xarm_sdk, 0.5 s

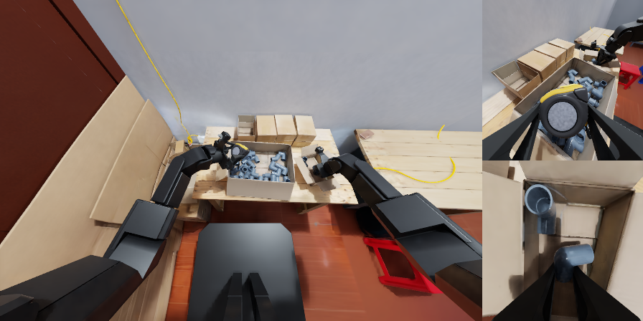R 508 -365 40, 20 6 -98, 34 -94 1, 25. L 534 41 193, 46 -78 -42, -86 -52 4, 67. Base. Camera 217 24 670, 50 0 -87, 0 -100 0
right.set_servo_cartesian([507.9, -364.7, 40.5, 179.4, -12.3, 20.2])
right.set_gripper_position(210)
left.set_servo_cartesian([534.4, 40.7, 193.1, 175.1, -65.1, -54.5])
left.set_gripper_position(568)
base.move(0.0, 0.0, 0.0)

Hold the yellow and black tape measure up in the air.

right.set_servo_cartesian([507.9, -366.5, 36.2, 179.4, -12.1, 20.2])
right.set_gripper_position(314)
left.set_servo_cartesian([534.4, 40.7, 193.1, 175.1, -65.0, -54.4])
left.set_gripper_position(379)
